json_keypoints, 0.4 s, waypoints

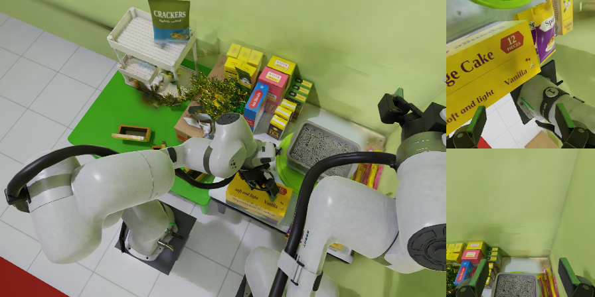R 370 -290 741, 91 0 -42, -1 -100 0, 91. L 222 -93 227, -20 -50 -84, -22 -81 54, 91. Camera -68 -78 1239, 35 17 -92, 43 -90 0
{"right": {"points": [261.0, -289.4, 791.8, 370.1, -234.4, 741.6, 369.6, -345.2, 741.2]}, "left": {"points": [246.8, -33.2, 328.0, 209.9, -138.4, 257.0, 234.5, -48.4, 197.3]}}

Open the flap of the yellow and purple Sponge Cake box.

{"right": {"points": [261.0, -289.4, 792.0, 370.2, -234.4, 741.7, 369.6, -345.2, 741.3]}, "left": {"points": [238.7, 68.0, 310.5, 185.5, -45.8, 269.2, 215.2, 23.7, 188.2]}}
